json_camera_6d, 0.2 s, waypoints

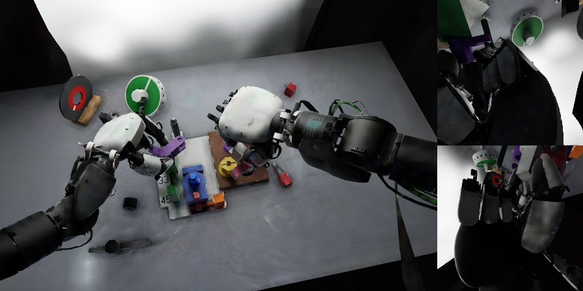R 41 8 551, -44 65 62, 73 66 -18, 20, tips 43 96 68, 46 50 73, 27 74 4, 40 74 -9, 51 73 -27. L -111 15 600, 92 -2 38, -20 -88 43, 26, tips 35 -99 69, 35 -46 70, 12 -75 5, 24 -77 -10, 38 -77 -26. Camera 640, 0 -43 -90
{"right": {"position": [0.041, 0.008, 0.551], "rotation": [0.530, -0.367, 0.764, 0.725, 0.663, -0.185], "gripper": 0.020, "thumb": [0.043, 0.096, 0.068], "index": [0.046, 0.050, 0.073], "middle": [0.027, 0.074, 0.004], "ring": [0.040, 0.074, -0.009], "little": [0.051, 0.073, -0.027]}, "left": {"position": [-0.111, 0.015, 0.600], "rotation": [-0.327, 0.474, 0.818, -0.198, -0.880, 0.431], "gripper": 0.026, "thumb": [0.035, -0.099, 0.069], "index": [0.035, -0.046, 0.070], "middle": [0.012, -0.075, 0.005], "ring": [0.024, -0.077, -0.010], "little": [0.038, -0.077, -0.026]}}

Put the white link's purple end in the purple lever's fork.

{"right": {"position": [0.015, -0.030, 0.551], "rotation": [0.544, -0.311, 0.779, 0.680, 0.707, -0.193], "gripper": 0.000, "thumb": [0.044, 0.096, 0.068], "index": [0.046, 0.050, 0.073], "middle": [0.027, 0.074, 0.004], "ring": [0.040, 0.074, -0.009], "little": [0.051, 0.073, -0.027]}, "left": {"position": [-0.114, 0.015, 0.600], "rotation": [-0.333, 0.474, 0.815, -0.201, -0.880, 0.430], "gripper": 0.000, "thumb": [0.035, -0.099, 0.069], "index": [0.035, -0.046, 0.070], "middle": [0.012, -0.075, 0.005], "ring": [0.024, -0.077, -0.010], "little": [0.038, -0.077, -0.026]}}
